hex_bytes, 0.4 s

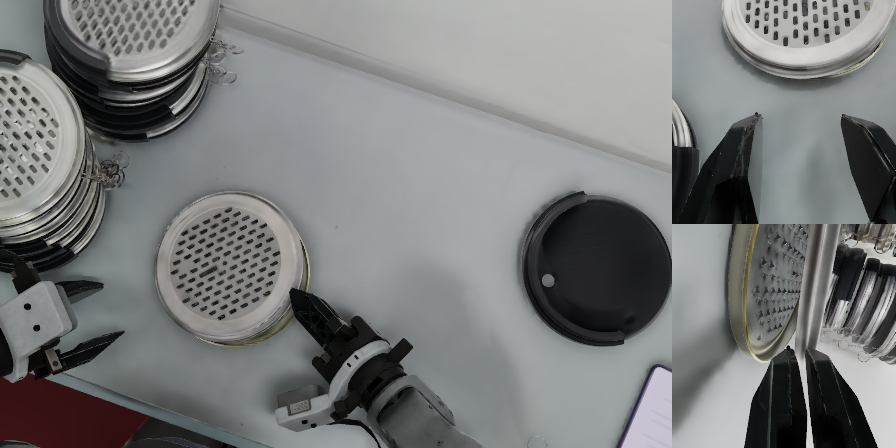R -33 949 95, -61 39 69, -39 -91 17, 5. L -220 948 82, 72 59 35, 45 -1 -89, 44. Camera 991, 0 98 17, 100 0 0

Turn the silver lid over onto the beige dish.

8057D87FF8318087F5C0380080080080080080071B
